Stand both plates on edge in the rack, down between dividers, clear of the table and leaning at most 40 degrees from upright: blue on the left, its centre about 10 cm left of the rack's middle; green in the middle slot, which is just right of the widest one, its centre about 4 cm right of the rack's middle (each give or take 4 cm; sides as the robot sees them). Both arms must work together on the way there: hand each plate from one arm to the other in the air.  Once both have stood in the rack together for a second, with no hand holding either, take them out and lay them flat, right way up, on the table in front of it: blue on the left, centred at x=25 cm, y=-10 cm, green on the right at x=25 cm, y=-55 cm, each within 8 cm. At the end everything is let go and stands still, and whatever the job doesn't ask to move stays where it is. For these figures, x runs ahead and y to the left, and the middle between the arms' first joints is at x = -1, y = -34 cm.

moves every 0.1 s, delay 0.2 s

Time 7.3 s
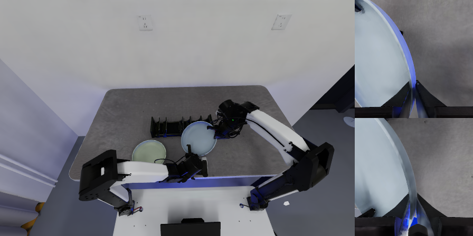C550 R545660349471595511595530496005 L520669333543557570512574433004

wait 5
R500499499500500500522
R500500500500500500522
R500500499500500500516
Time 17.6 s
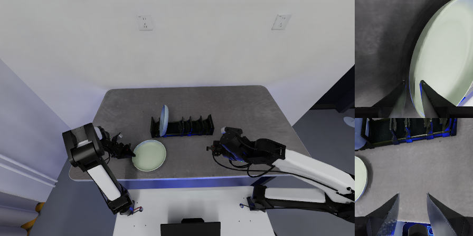C550 R538647329469577556594535505030 L431694343564577502577436506016

L501502501501500500485
L501501500501500500495
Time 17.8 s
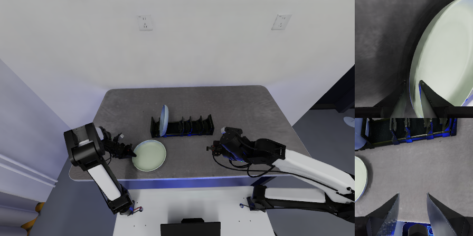C550 R538647329469577556594535505030 L431694344564577502577436506005

L500501500501500500495
L500501501501500501495
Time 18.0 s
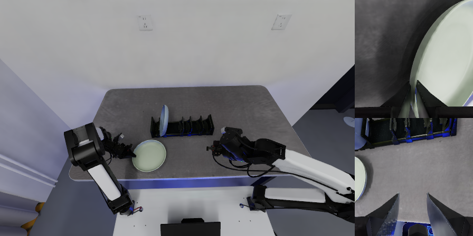C550 R538647329469577556594535505030 L432694344564577502576436506005

L503495497
L506489493
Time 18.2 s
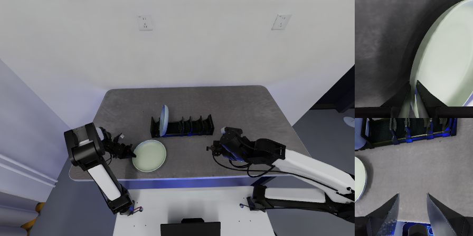C550 R538647329469577556594535505030 L432695343564576502576436506005

L513477484
L519467477499500499495
